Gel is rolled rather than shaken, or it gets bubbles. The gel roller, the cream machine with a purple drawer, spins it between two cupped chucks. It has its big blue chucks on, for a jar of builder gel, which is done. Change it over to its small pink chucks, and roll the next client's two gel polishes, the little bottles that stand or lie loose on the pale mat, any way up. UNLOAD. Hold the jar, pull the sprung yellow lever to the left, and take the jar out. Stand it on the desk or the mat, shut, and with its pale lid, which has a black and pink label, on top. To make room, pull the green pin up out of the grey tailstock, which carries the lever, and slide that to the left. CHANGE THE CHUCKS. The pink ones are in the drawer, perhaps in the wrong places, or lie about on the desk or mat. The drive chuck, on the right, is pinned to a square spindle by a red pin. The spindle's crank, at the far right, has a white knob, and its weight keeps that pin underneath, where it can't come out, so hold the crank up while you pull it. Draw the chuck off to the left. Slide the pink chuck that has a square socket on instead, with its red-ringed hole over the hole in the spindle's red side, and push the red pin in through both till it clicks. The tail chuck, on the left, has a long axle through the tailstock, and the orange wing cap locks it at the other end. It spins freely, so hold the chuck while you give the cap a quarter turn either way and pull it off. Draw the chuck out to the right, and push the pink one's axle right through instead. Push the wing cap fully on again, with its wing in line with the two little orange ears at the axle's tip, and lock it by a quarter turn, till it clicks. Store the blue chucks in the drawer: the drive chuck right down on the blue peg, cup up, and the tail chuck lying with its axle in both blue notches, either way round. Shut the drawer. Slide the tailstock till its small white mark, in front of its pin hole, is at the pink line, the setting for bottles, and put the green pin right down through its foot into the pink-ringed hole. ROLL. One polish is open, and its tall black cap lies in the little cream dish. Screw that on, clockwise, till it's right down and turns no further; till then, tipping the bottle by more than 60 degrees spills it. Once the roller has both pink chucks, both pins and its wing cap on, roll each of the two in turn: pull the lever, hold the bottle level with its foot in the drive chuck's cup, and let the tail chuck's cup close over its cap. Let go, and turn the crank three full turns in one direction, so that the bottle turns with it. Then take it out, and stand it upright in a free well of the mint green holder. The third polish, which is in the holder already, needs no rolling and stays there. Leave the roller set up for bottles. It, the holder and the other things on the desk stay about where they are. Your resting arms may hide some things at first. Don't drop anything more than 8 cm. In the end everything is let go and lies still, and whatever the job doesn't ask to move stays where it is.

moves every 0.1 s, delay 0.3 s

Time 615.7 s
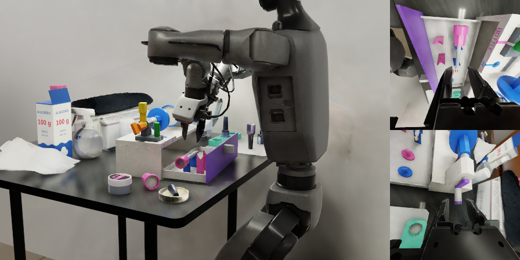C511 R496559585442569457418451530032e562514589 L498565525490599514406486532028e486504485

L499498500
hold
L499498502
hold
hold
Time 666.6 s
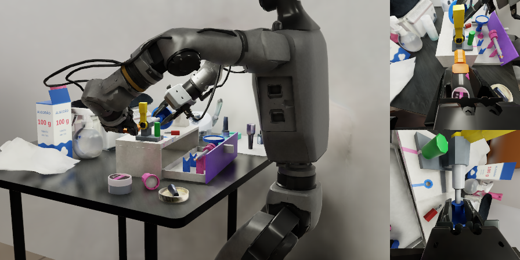C511 R476556542427567513436427524022e526511568 L466556504521559578595508468027e493507458

hold
hold
R503500506
R506500514
R507500520
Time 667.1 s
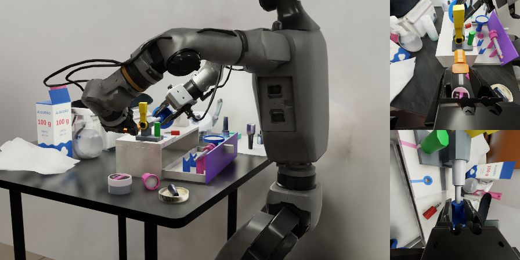C511 R476556542427567513437426523022e527509570 L466556504521559578595508468027e493507458

R507500519
R507499517
R507499517
R507499516
R507500515
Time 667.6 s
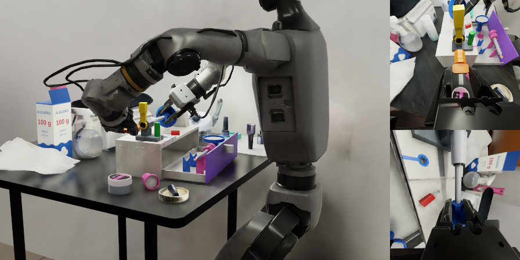C511 R479556552428568514436427525022e532507576 L466556504521559578595508468027e493507458

R504499508
hold
hold
R499498500
R499498500
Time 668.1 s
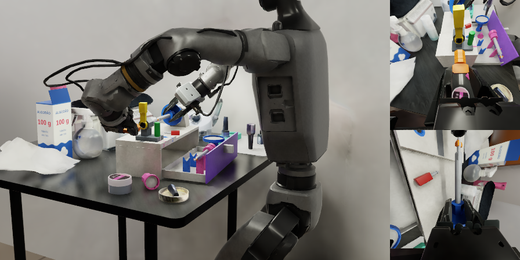C511 R482557557428568513436427525022e537505580 L466556504521559578595508468027e493507458

R499498500
R499498500
hold
hold
hold
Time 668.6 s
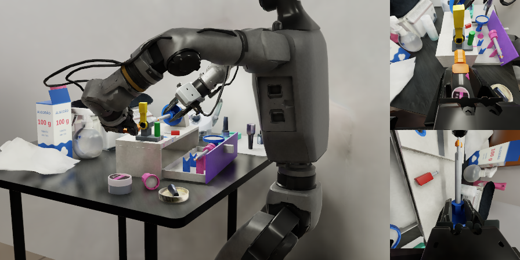C511 R481557557427567513437427524022e537505580 L466556504521559578595508468027e493507458

R499500500500500500490
R499500499
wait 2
R501499499
R503498498
R504497498
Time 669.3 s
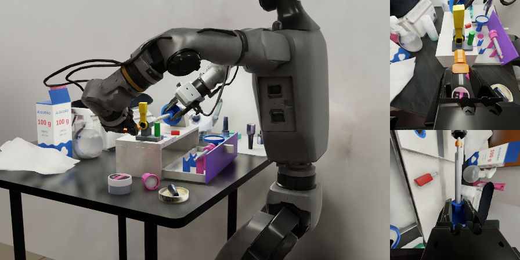C511 R481556556427567513437426524022e537505580 L466556504521559578595508468027e493507458

R503495497
R502496498
R502496498
R503496498
R504496498
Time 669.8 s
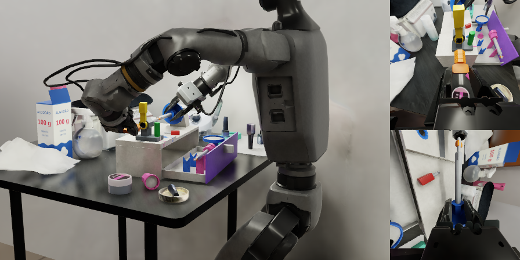C511 R482555556427567513436427523022e537504580 L466556504521559578595509468027e493507458

R504496498
R503497498
R503497498
R503496498
R504496498
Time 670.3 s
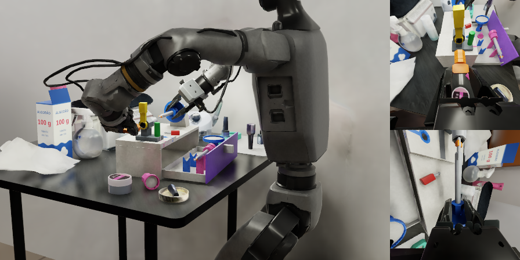C511 R484554556427567513436426523022e537504581 L466556504521559578595509468028e493507458

R504496498
R503497499
R501498499
hold
hold
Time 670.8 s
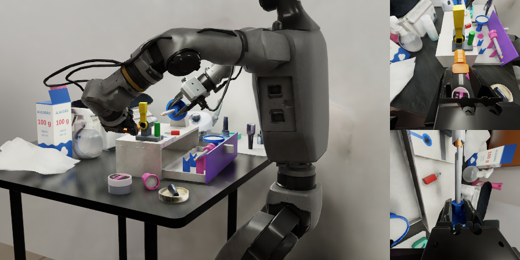C511 R485553555427567513436426523022e537504581 L466556504521559578595509468028e493507458

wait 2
R506495494499500499490
R511490488499500498490
R518499480493500484490
R523511475488500471490
R526520471486501461490
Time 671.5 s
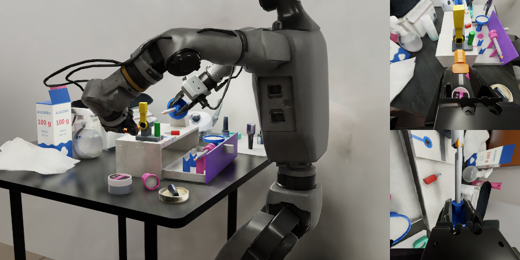C511 R486551553427568513436427524022e536503580 L466556504521559578595509468028e493507458

R528525468485501458490e483485482
R528529467486502457490
R529534469487503457490
R518539480492503470490
R506540494496504484490
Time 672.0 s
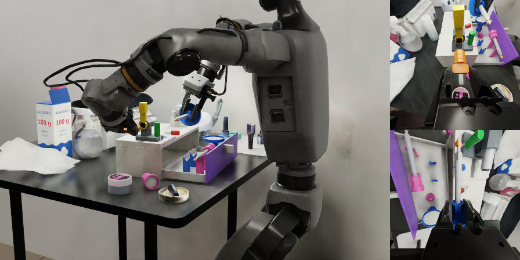C511 R498557539472596498409474531022e530500574 L466556504521559578595509468028e493507458

R500535501499503494490
R499527503
R499514503
R500507503
R501503501
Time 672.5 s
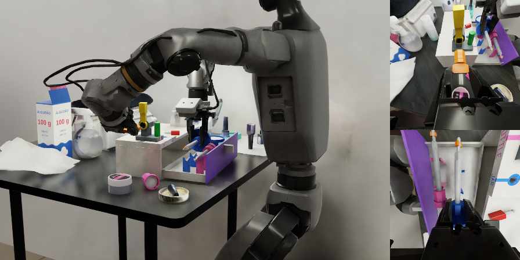C511 R502572534499600491406502535022e525504567 L466556504521559578595509468028e493507458

R501503501
R502503501
R502503501
R502502500
hold
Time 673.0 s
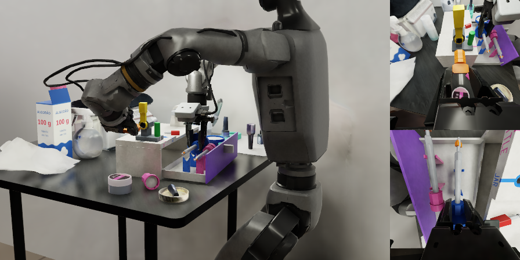C511 R501573534498600491406501535022e525506567 L466556504521559578595509468028e493507458

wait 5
R499502500
R498504500
R497507500
R497509501
R498508501
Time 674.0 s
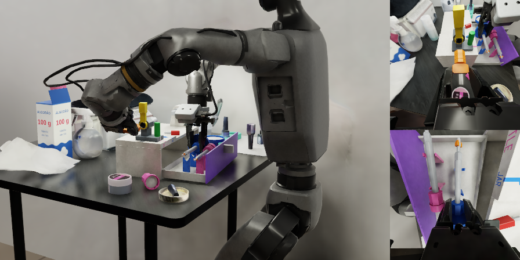C511 R502574534499600491407502536022e525507567 L466556504521559578595509468028e493507458

R498506501
R499503500
hold
hold
hold
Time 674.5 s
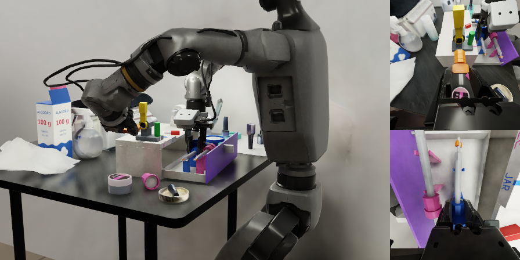C511 R501577534499600491407502536022e525508566 L466556504521559578595509468028e493507458

R500500500501500499514
R500500500501500499507
hold
hold
hold
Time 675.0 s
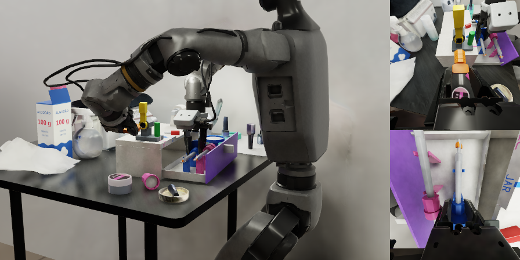C511 R501578534499600491407503536030e524508566 L466556504521559578595509468028e493507458

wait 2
R499489501
R500478501
R507467495496500498508
R514461488492499496508
R523474483489499493505
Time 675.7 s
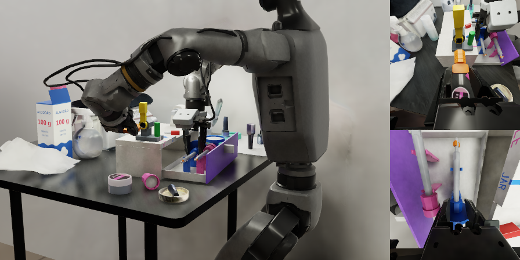C511 R500574535499600493407502536028e525506566 L466556504521559578595509468028e493507458

R528489482488499491500
R521498486491500493500
R510499492495500497500e503508504
R503499495
R500499498
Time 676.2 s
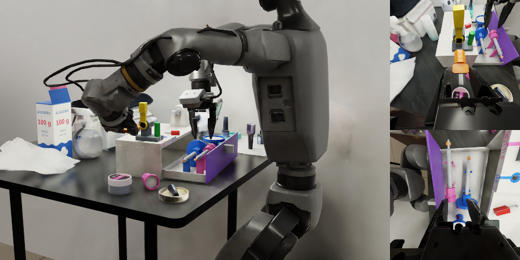C511 R508565531508598482407514535036e527501570 L466556504521559578595509468028e493507458

R500499498
R501499498
R500499498
hold
hold
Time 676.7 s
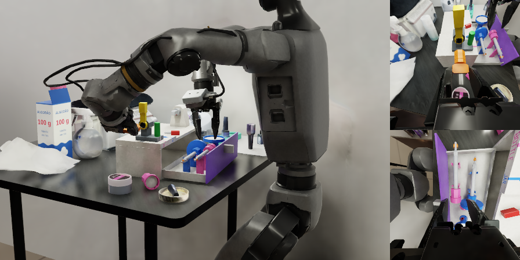C511 R509565530508598480408515535036e527503570 L466556504521559578595509468028e493507458

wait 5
R501507498
R501513497
R501520495
R501524496
R501521497
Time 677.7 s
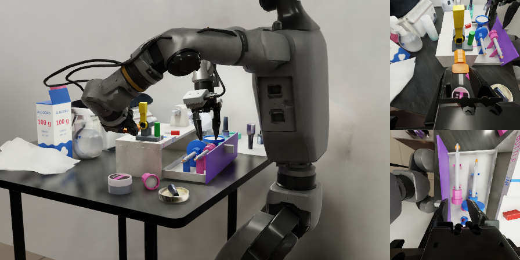C511 R510566529510597479408517534036e527505570 L466556504521559578595509468028e493507458

R500516499
R501509499
R501505500
R501502500
R502502500
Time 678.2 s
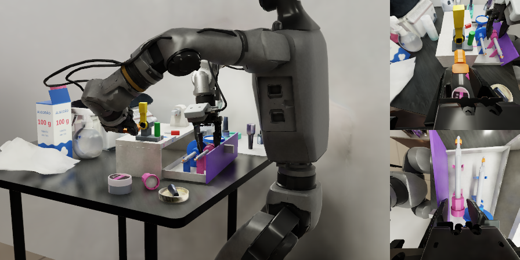C511 R510574528508597479408515535036e526510569 L466556504521559578595509468028e493507458

R502502500501499499464
R502502500501499499464
R501501501501500499479
R502501501501500499480
R502501501501500499480
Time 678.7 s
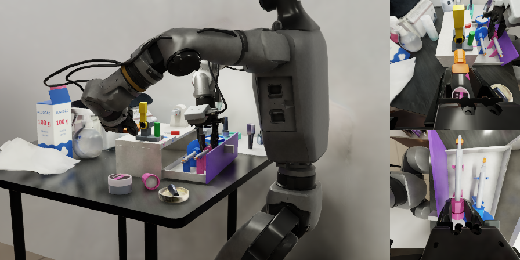C511 R510574527508598479407515535022e526510568 L466556504521559578595509468028e493507457

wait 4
R501491500 L506495503500503510490
R501481500 L513490506501506519490
R493467508501500501490 L522487509504509529490
R486457513502499503490 L527489511506510533490
R474458531508499504490 L527489513509510535490
R465464545511499505490 L526490515511510536490
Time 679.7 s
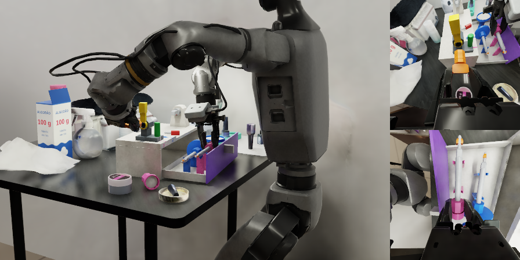C511 R510569529509598483408515535022e526505568 L467552505511561579590528466028e497503453

R456468556514499506490 L522490516514509536490
R455469561515499506490 L520490515516508536490
R456476554514499506490 L518492513517505535490
R459482548513499506490 L515492512518503536490
R471494527508499504490 L513493512518501536490
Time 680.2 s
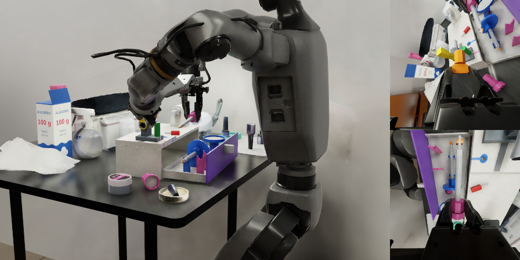C511 R494553550504600501406503534022e527492568 L475547510485543589552580471028e505500446

R482501510504500504490e494510496 L512495511518499536490
R491502502502501503490e497508500 L510495509515499529490
R493498501501501503490 L508495506512499522490
R493494502501500503490 L505496502507500512490
R495495502 L505499501503500505490
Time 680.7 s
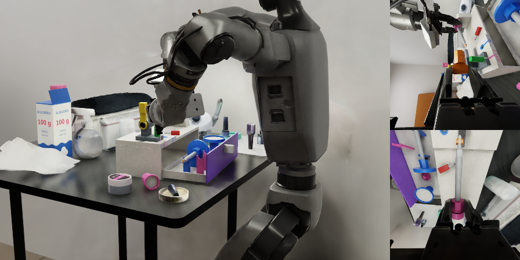C511 R486553557502600509406499533022e526492565 L479545514472511595510599492027e505502446

R496496501 L504500500
R496496501 L505501501
R496496501 L505501501
R497497502 L505501501
R498498501 L505501501
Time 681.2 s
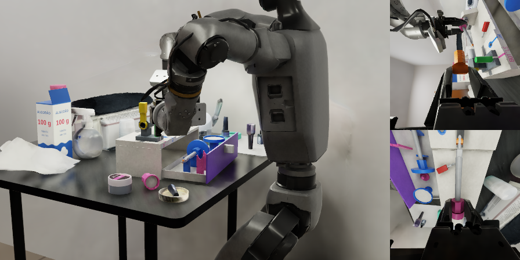C511 R485553557501599510406497533022e525493565 L478544515469502595498600497027e503504447

L503501500
hold
hold
hold
hold
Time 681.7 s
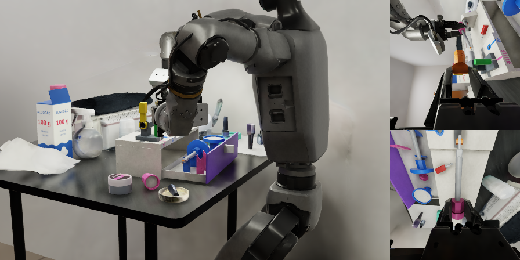C511 R485552558500599510406496534022e525493565 L480544515471502596499600498027e503504447

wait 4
R499499498
R498499497499500500490
R498499495
R498500493
R498501492499500500490
R498501492
R499504493495500502490
R499507494491500503490
